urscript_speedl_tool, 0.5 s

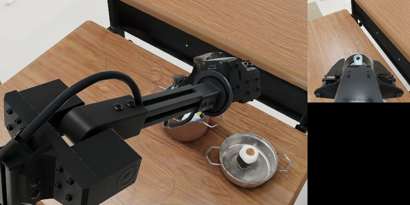R 67 462 418, -29 68 68, 92 -1 40, 51. Camera 613, 0 78 62, 100 0 0

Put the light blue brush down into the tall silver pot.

halt
